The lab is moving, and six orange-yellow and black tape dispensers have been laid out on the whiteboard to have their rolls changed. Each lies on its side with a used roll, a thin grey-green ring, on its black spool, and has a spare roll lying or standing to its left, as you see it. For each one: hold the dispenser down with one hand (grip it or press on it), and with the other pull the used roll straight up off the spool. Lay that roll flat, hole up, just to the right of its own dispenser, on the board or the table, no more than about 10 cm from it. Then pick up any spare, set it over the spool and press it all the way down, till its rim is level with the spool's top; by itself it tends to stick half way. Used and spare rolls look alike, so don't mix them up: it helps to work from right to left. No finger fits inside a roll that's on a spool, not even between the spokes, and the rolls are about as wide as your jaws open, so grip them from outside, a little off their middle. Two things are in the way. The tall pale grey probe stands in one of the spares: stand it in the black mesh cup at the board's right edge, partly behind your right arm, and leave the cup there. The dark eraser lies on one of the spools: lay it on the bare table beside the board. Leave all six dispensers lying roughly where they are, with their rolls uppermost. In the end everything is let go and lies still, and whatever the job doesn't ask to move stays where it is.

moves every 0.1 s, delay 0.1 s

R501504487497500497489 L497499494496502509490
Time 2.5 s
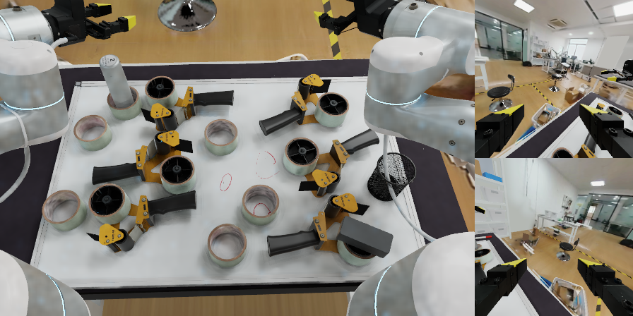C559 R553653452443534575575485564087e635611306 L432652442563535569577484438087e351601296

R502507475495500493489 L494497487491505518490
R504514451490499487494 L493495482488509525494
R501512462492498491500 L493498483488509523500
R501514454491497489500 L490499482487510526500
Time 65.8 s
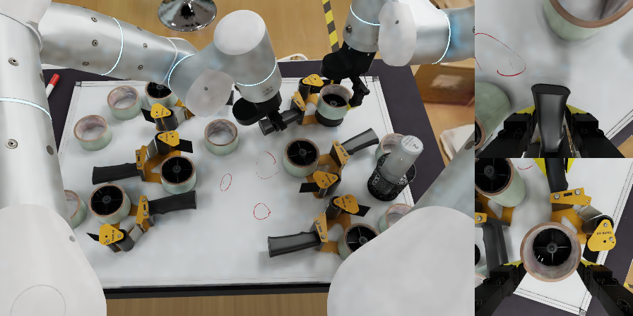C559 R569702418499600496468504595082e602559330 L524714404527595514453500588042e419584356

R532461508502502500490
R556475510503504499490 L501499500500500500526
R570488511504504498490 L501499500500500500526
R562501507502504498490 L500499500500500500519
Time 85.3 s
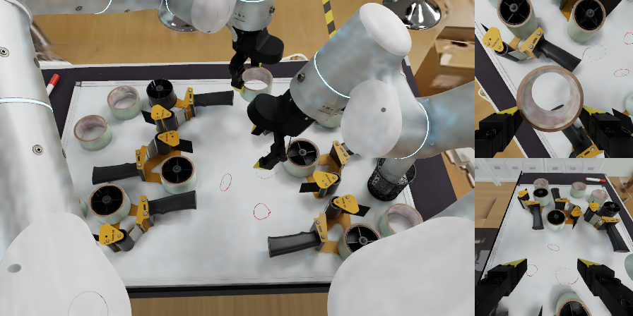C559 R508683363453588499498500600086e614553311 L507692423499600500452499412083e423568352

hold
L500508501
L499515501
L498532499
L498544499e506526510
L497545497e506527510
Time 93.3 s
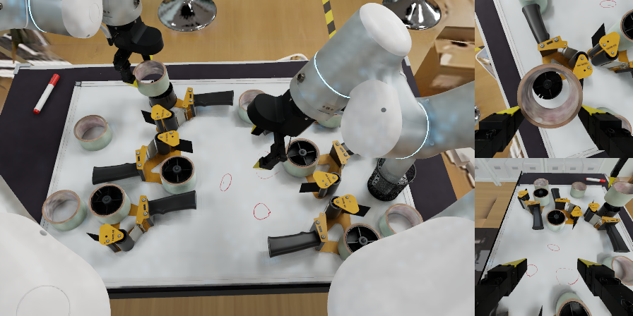C559 R508683363453588499498500600086e614553311 L438693430502600501469502405083e391562334

L500503502
L499499502
L500499502
hold
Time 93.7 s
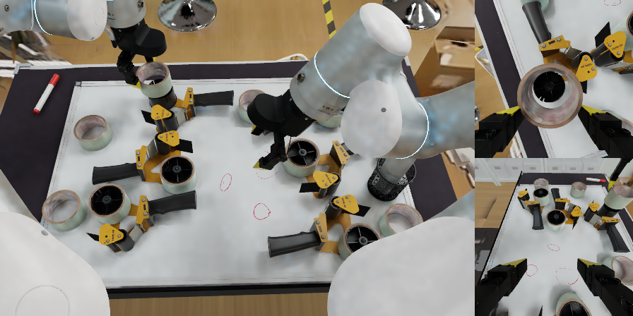C559 R508683363453588499498500600086e614553311 L439695430502600501469502405083e392563335

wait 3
L502503501
L505507502
L504509501
L502509499
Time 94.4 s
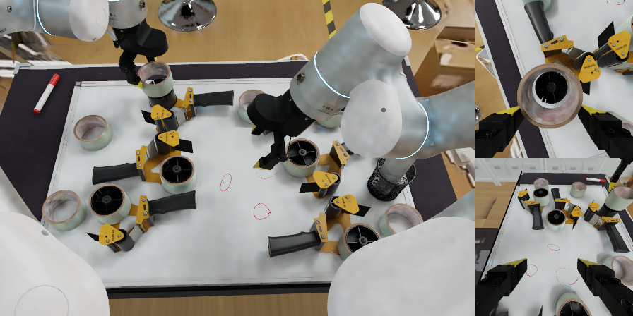C559 R508683363453588499498500600086e614553311 L440696431502600502470503405083e393564336

L500508499
L500508499
L500507500
L500507500
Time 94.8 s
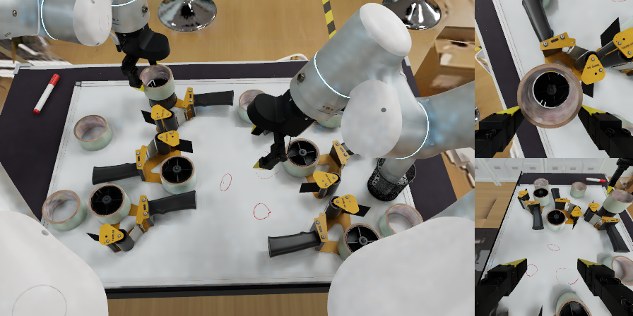C559 R508683363453588499498500600086e614553311 L441699431502600502470503405083e393566337

L500507500
L500508499
L500511499
L499513499
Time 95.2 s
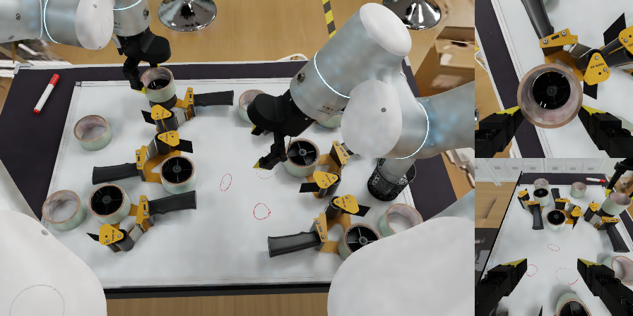C559 R508683363453588499498500600086e614553311 L441702432502600502470503405083e394567338

L500516499
L500518499
L500517499
L499515499
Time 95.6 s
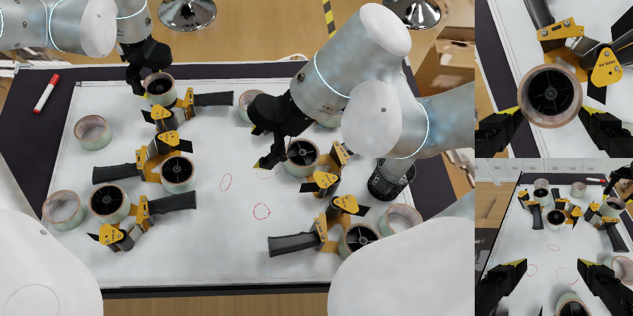C559 R508683363453588499498500600086e614553311 L441707432503600502470503405083e394571340

L499511499
L500508499
L500506499
L500506499
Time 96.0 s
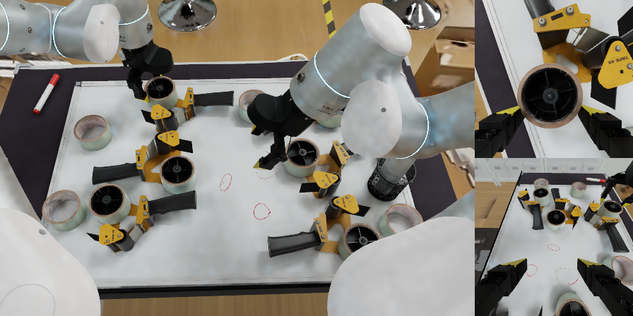C559 R508683363453588499498500600086e614553311 L441711432502600502470503405083e395573342

L500504499
L500503499
L500501499
L500500499
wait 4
R490497497500499499480 L500500499500500500514
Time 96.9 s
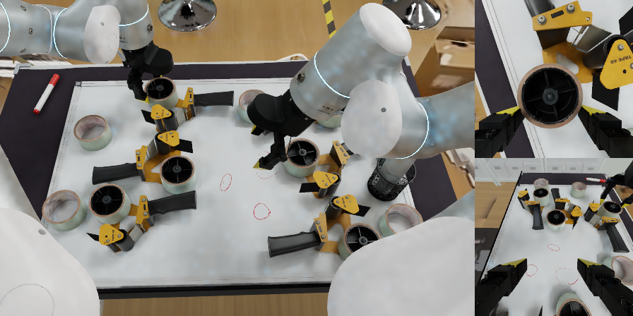C559 R508683363453588499498500600086e614553311 L441712432503600502470503405083e395573342

R481494493500498498480 L499500499500500500505
R460489484501495497489 L496498500
R445486479501494496500 L493497501
R434490473501492495500 L488488502
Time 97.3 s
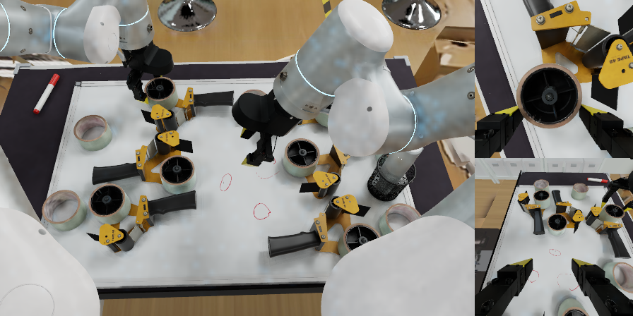C559 R499680361457590499497500600067e605548316 L440711432502600502470502405086e395573341

R432495473501492495500 L486481503
R435508472500491495500 L489467500500501499500
R438517475501492495500 L493457494499503499500
R445531478501493496500 L494459474497511498500
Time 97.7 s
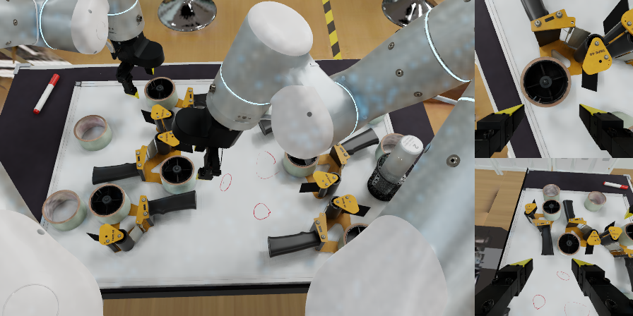C559 R478679352464593496491500600067e583541328 L436705431502600501469501405086e392569338

R450540481500493497500e446532545 L493466454495519497500
R464536486499495497500e469535536 L491477436492523496500
R472523497501496499500 L490483430491526495500
R485511501 L490491427490526494500
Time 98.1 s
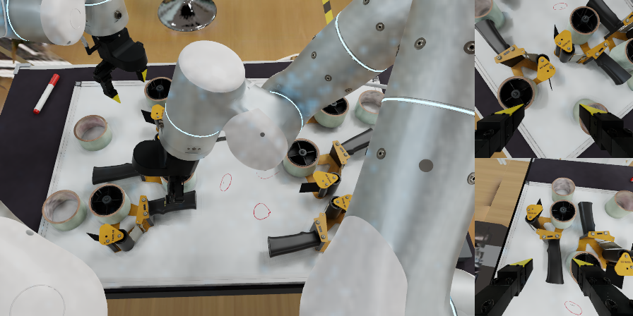C559 R459694344470595494483501599067e561550344 L431692411504599490440494420086e383559324

R494504500e508513507 L490496426490525493500e476489462
R498500501e518513505 L489500425491525492500
R498500503 L487503423491525491500
R500501502 L488508424491524490500
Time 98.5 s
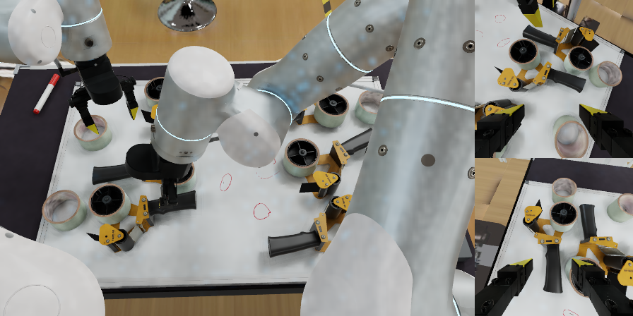C559 R457695344470595494482500598067e561554347 L427690386506597477415492447086e374556311

Re513511503 L489512427491523490500
Re519515504 L492511442492517492500
R498500502 L494508458495510494500
R501502501 L497504480498505496500
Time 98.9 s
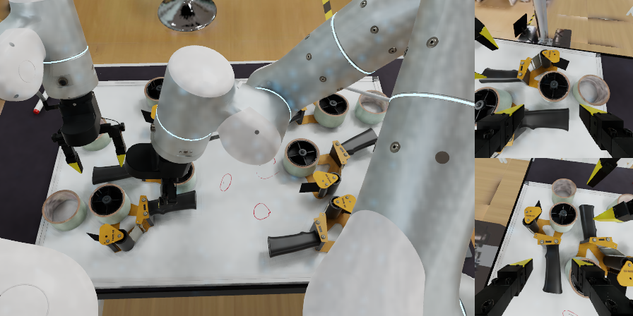C559 R456695344470595494482500598067e565557348 L423694357508592462402501481086e366557299

Re509508502 L499501492
Re510508502 Le502497501
Le503497502
hold
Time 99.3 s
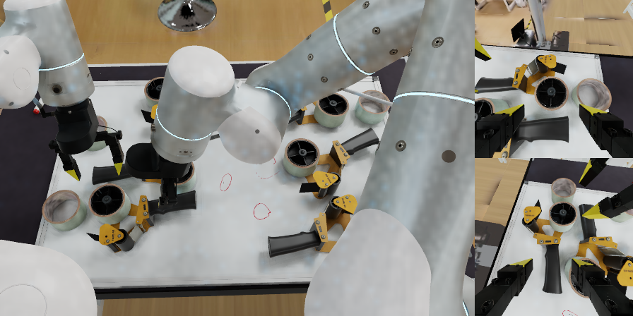C559 R456695344470595494482500598067e567558349 L422694354509592461401503484086e364558296

L501501498
hold
hold
hold
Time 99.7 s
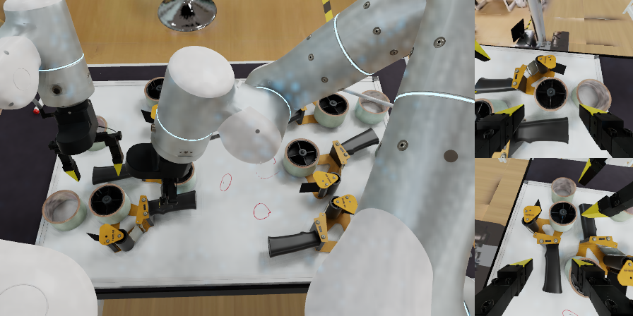C559 R457695344470595494482500598067e567559349 L422695354509591461401503484086e365557296

hold
hold
R499500502500499500491 L499500501500498500500
R498500504500498500491 L498500501
R498500503499499500495e508508502 L497500501
